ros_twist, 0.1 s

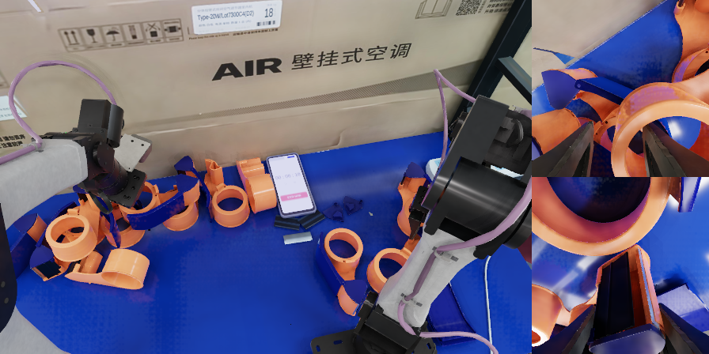R 158 -390 70, -19 17 -97, -66 -75 0, 41. L 368 158 103, 40 2 -91, -47 -85 -23, 35. Camera -123 -21 733, 59 -13 -80, -21 -98 0

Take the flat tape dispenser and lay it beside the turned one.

right_twist: {linear: {x: -0.003, y: 0.003, z: -0.030}, angular: {x: 0.03, y: 0.02, z: 0.00}}
right_gripper: {position: 0.000}
left_twist: {linear: {x: 0.003, y: 0.000, z: 0.002}, angular: {x: 0.00, y: 0.00, z: 0.00}}
left_gripper: {position: 0.035}
